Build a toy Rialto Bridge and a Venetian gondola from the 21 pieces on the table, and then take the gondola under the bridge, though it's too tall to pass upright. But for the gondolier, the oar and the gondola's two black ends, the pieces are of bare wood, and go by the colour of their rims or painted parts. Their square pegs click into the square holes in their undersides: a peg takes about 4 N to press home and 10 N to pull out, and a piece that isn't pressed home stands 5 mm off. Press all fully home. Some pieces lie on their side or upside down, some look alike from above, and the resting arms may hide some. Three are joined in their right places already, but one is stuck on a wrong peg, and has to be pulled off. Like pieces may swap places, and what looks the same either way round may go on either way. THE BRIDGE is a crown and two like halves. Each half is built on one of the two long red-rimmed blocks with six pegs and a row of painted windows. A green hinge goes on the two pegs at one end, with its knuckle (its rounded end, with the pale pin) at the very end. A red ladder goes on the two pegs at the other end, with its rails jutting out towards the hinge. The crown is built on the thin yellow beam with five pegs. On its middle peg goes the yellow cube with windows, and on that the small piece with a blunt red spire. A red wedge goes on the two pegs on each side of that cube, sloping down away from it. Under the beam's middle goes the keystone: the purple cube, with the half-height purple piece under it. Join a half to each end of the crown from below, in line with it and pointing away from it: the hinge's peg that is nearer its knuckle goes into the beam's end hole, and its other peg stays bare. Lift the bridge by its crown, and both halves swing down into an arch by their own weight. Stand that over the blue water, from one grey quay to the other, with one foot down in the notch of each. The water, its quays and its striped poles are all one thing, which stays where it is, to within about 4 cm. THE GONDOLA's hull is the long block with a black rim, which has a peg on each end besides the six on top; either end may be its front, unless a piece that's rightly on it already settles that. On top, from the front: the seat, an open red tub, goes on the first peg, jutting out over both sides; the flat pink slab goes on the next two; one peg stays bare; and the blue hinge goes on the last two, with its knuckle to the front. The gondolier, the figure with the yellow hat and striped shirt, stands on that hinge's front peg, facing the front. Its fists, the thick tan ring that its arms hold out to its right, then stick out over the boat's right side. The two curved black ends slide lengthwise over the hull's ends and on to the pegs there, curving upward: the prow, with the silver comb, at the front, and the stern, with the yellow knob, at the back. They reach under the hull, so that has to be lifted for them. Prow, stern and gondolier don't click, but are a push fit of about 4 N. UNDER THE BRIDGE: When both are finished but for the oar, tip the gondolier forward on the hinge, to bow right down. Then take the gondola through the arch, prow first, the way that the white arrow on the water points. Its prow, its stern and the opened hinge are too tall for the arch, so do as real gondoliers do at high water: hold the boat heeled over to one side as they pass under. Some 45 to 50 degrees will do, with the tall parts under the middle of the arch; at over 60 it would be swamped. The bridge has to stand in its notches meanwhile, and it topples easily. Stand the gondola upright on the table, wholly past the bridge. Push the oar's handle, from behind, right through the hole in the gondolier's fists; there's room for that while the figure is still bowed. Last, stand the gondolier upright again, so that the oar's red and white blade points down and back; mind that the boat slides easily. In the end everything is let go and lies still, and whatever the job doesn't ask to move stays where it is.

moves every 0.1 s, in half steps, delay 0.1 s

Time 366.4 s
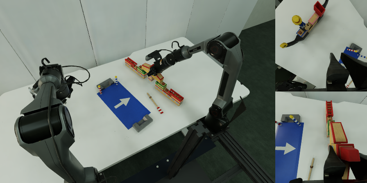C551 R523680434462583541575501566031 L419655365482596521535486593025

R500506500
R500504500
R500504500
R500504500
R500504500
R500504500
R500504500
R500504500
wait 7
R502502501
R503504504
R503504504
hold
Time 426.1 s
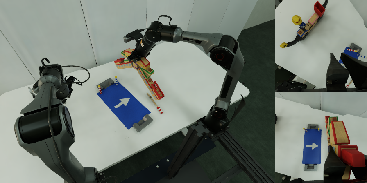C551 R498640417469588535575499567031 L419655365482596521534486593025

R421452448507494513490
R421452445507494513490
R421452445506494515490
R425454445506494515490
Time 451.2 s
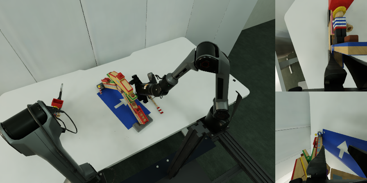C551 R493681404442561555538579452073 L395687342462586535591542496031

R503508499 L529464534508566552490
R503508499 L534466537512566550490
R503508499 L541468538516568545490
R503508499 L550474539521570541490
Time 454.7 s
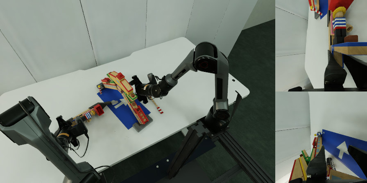C551 R493682404443561555538579452073 L419692352485558580542577452031

L501488507
L502490505
L502492505
L502492505
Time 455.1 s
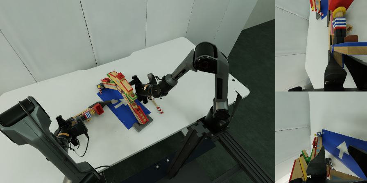C551 R493682404443561555538579452073 L419691353485557581542578453031

L504492509
L506494510
L511496517506500501490
L515498522506500501490
L520500529506500501490
L527502533506500501490
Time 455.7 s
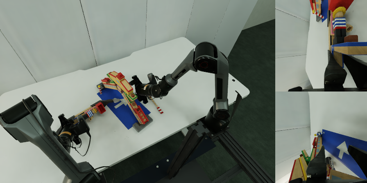C551 R493682404443561555538579452073 L421691355486555582541579454031

L532502538
L535498540
L536496542
L536494542
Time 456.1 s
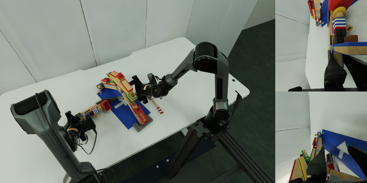C551 R493682404443561555538579452073 L428692360487555583541579454031

L536494547504496500490
L535494549504496500490
L535494549504496500490
L536496547
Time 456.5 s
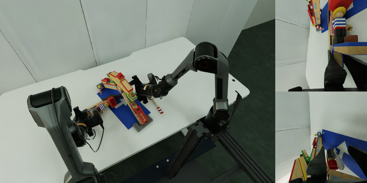C551 R493682404443561555538579452073 L436692367487554583540580454031

L537496545
L539496546
L538496548
L539496549
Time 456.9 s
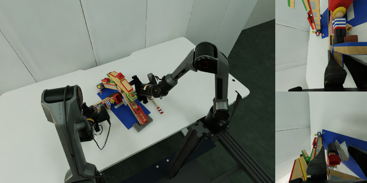C551 R493682404443561555538579452073 L444692373487554583539580454031

L539494549
L539494549
L541492550
L541492550
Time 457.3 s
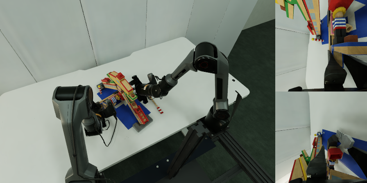C551 R493682404443561555538579452073 L450692379486555583540579454031

L539492546
L536492542
L526492535
L519492528
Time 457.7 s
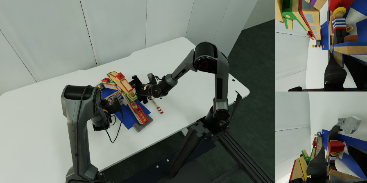C551 R493682404443561555538579452073 L456693384486555583540579454031

L509492521
L505492516
L502492513
L502492513
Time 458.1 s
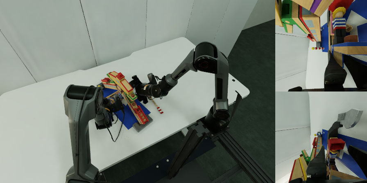C551 R493682404443561555538579452073 L458693386486554583540580455031

L502492513
L502492513
L502492513
L502492513
L503492511
L502494508
L502494505
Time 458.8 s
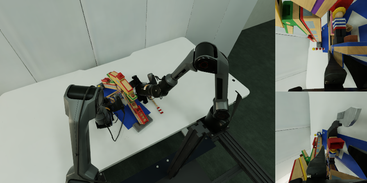C551 R493682404443561555538579452073 L458692387485554583540580455031

L502494505
L502494505
L502494505
L501494507
L500494504
L500496504
L499496502
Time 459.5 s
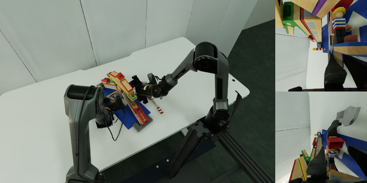C551 R493682404443561555538579452073 L458692387485554583540580455031

L499496502
L499496502
L501496503
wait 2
L501496503
hold
L497496501501500498490
L495498497
L487498491500498496490
L480498482
L469498474
L463496468500500496490
L458494464
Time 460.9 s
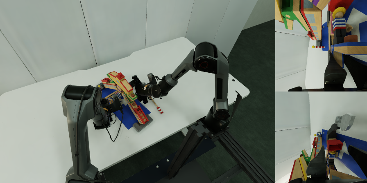C551 R493682404443561555538579452073 L455692385485555582541579454031

L457494463
L454494459
L453494456
L453494456
